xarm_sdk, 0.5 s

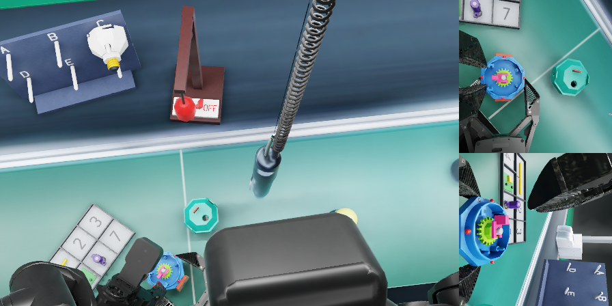R 166 187 47, 62 74 -26, 77 -64 0, 79. L 138 204 135, 25 -19 -95, -62 -79 0, 23. Camera 69 50 1217, 29 -3 -96, -11 -99 0
right.set_servo_cartesian([165.8, 186.8, 46.7, 178.9, -74.8, 51.1])
right.set_gripper_position(714)
left.set_servo_cartesian([137.6, 203.8, 135.1, -179.9, -18.3, -38.3])
left.set_gripper_position(210)

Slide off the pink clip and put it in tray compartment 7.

right.set_servo_cartesian([165.6, 186.8, 46.6, 178.9, -74.8, 51.1])
right.set_gripper_position(597)
left.set_servo_cartesian([146.3, 194.7, 96.8, -180.2, -17.9, -42.4])
left.set_gripper_position(170)
